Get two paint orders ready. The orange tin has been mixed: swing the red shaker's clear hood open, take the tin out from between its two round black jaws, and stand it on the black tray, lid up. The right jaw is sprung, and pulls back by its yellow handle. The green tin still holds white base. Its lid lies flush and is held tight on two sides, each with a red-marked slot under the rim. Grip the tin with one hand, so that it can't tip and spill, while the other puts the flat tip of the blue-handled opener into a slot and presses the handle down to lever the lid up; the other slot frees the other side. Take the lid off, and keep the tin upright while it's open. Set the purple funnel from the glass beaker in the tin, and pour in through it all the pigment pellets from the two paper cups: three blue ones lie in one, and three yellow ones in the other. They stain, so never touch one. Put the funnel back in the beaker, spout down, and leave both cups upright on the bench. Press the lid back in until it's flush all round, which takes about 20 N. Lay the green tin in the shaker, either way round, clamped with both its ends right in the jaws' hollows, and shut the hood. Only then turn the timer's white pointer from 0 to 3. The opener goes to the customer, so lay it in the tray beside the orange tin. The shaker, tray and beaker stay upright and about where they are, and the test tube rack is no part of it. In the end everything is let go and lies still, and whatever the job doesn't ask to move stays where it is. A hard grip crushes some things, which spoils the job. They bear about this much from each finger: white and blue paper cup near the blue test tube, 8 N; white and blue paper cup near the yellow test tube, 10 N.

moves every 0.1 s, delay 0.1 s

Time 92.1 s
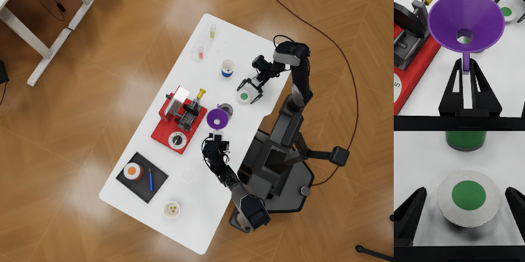C576 R566831377433539437431498572094 L529795326513551585599498485008

R501471519500514499500 L518506552502525500493
R498475530501526498500 L510516530501514500493
R494481538502536496500 L503523512502504500493
R494485540503539496500 L501522501
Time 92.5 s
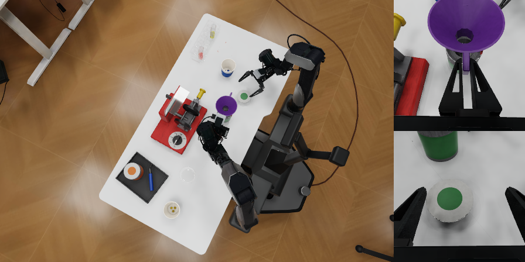C576 R564822386420542457453502588094 L533801339531551580594499465008

R494485539503538496500 L501518500
R494485537502537496500 L500514501
R493484535502536496500 L500512501
R486493526502525498500 L501508502
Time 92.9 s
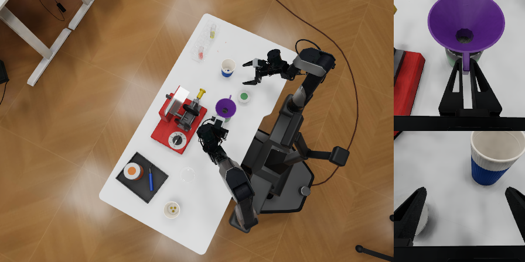C576 R561817407415551515518501598094 L533809339531550581593499464008

R478501516501512499500 L501506503
R485508506499504498500 L501502502501500500533
R494506501 L500501501500500500533
R500503499 L500497501501500500524
